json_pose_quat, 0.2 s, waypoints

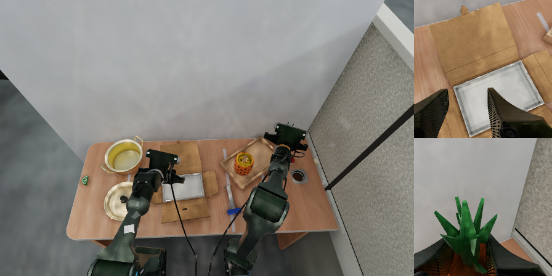R 448 -386 188, 85 -37 -38, -40 -92 1, 30. L 289 105 166, 55 -12 -82, -26 -97 -3, 41. Camera -122 -37 1001, 56 -2 -83, -3 -100 0
{"right": {"position": [0.448, -0.386, 0.188], "rotation": [0.118, 0.813, -0.166, 0.546], "gripper": 0.030}, "left": {"position": [0.289, 0.105, 0.166], "rotation": [0.024, 0.947, -0.128, 0.295], "gripper": 0.041}}

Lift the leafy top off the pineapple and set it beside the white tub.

{"right": {"position": [0.461, -0.411, 0.179], "rotation": [0.123, 0.809, -0.173, 0.548], "gripper": 0.004}, "left": {"position": [0.295, 0.074, 0.166], "rotation": [0.039, 0.944, -0.166, 0.281], "gripper": 0.040}}
